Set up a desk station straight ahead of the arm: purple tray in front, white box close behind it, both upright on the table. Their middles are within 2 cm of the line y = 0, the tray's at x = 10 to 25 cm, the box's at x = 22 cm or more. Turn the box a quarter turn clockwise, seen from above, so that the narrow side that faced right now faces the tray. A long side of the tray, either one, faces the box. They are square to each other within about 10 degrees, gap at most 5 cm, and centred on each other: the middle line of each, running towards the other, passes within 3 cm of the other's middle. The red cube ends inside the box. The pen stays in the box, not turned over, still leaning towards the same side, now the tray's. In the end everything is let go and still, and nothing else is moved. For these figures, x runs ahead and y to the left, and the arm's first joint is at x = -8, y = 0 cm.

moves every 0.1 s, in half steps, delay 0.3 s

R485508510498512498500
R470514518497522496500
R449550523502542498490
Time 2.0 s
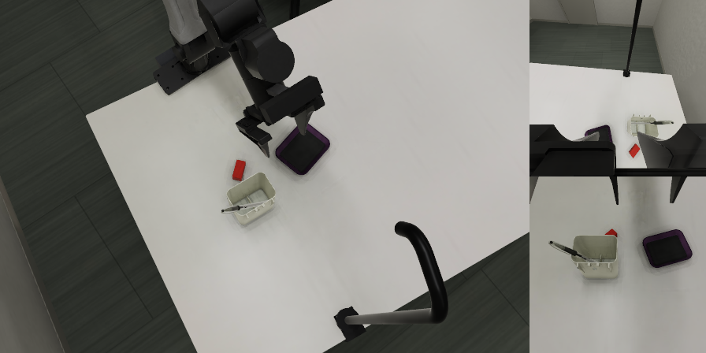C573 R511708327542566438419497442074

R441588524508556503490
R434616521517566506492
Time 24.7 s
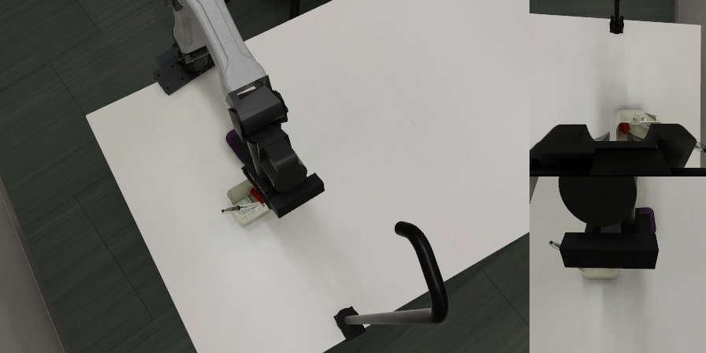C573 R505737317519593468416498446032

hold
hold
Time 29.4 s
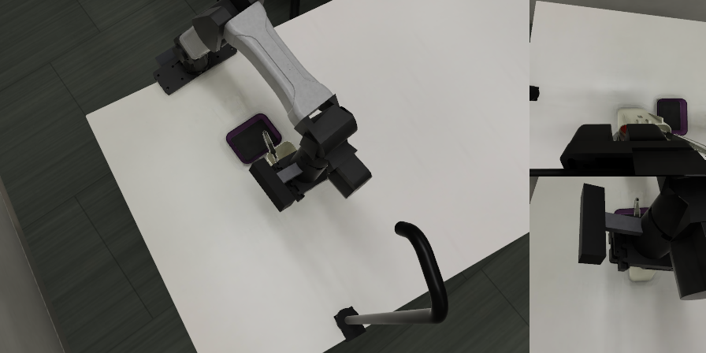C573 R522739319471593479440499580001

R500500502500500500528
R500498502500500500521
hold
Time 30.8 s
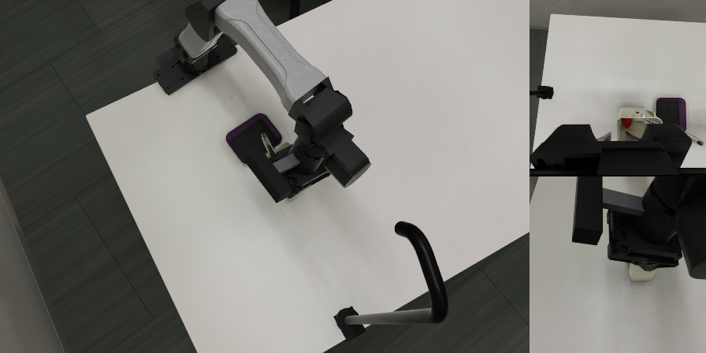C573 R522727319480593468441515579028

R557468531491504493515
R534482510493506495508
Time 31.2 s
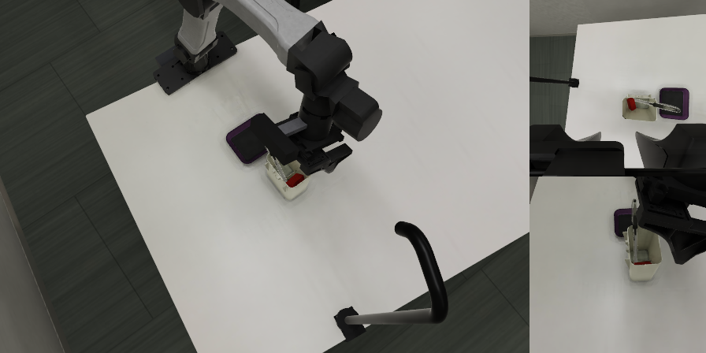C573 R530717326487590459440526576076

R504494487
R506494487
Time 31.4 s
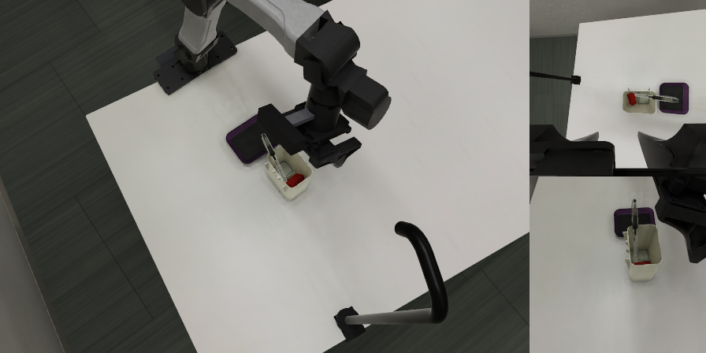C573 R532716327488590458441527576074

R507494489
R505494489
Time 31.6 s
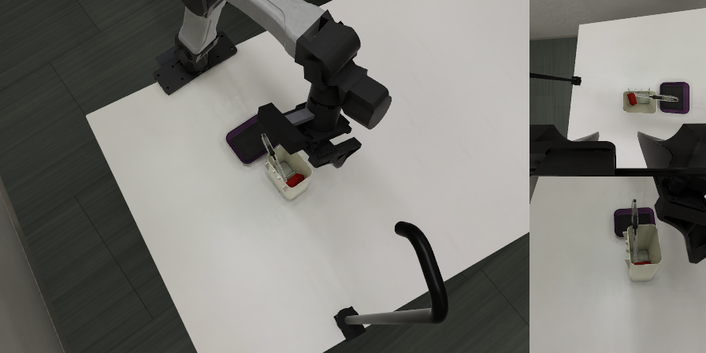C573 R531716327487590458442527577074

R503496494
R501498496
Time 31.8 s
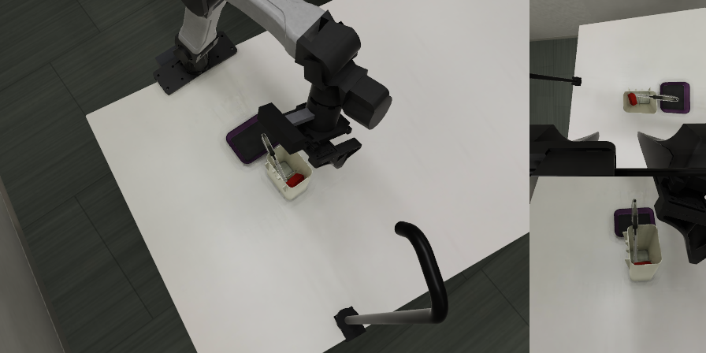C573 R532716326487590458442528577074

hold
hold
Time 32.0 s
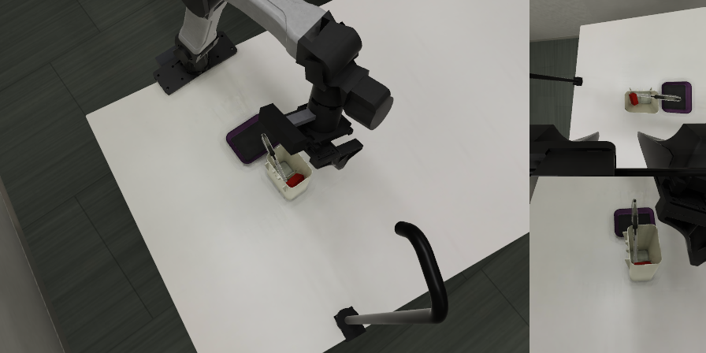C573 R532716326488590457443529577074

hold
hold
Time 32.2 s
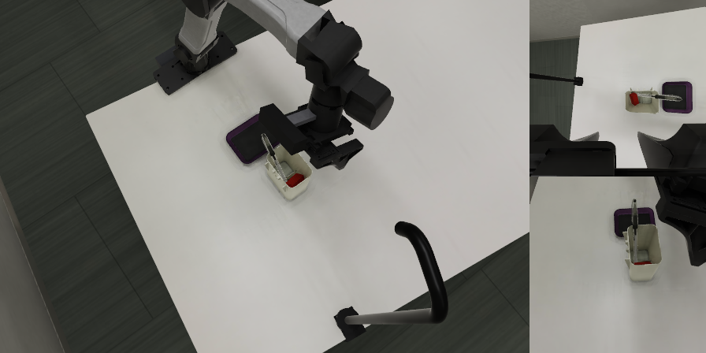C573 R532716326488590457443529577074

hold
hold
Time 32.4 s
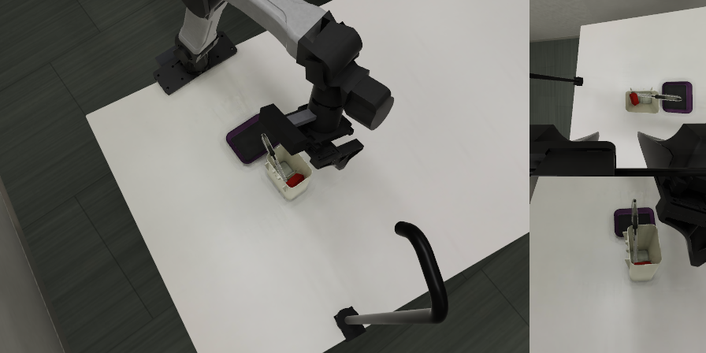C573 R532716326488590457443529577074

hold
hold
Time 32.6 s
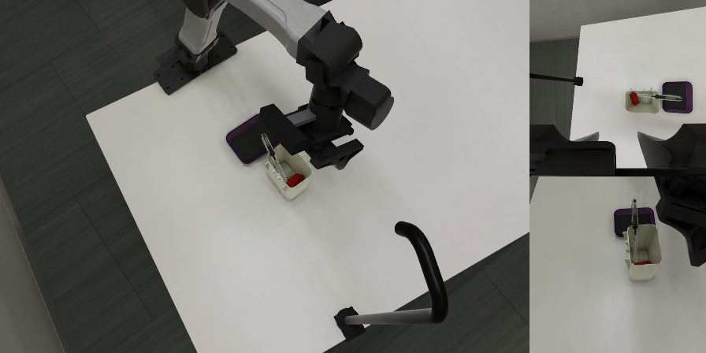C573 R532716326488590457443529577074

hold
hold
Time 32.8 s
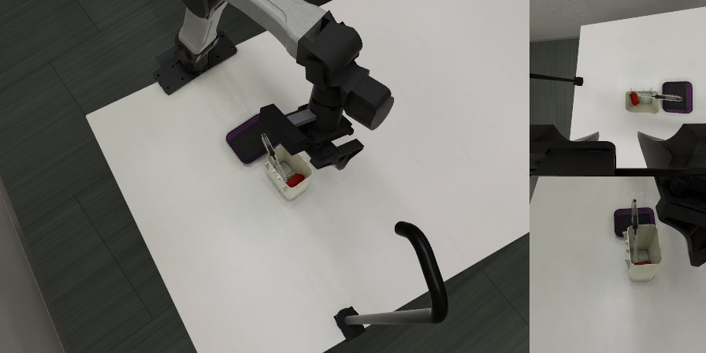C573 R532716326488590457443529577074

hold
hold
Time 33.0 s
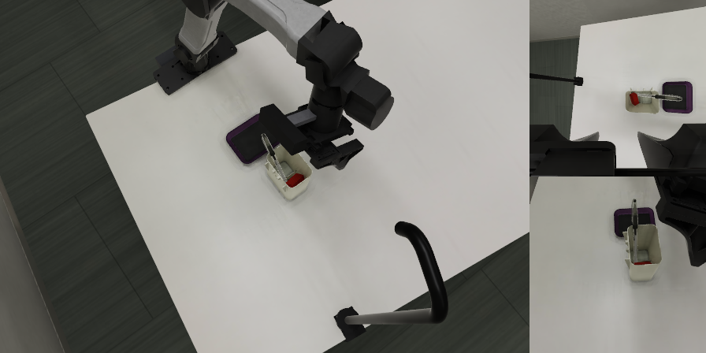C573 R532716326488590457443529577074

hold
hold
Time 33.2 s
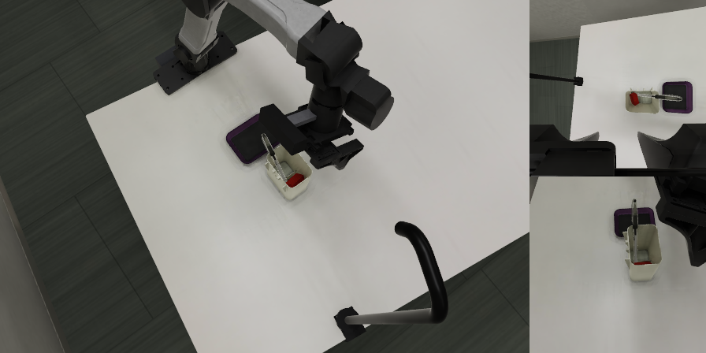C573 R532716326488590457443529577074

done
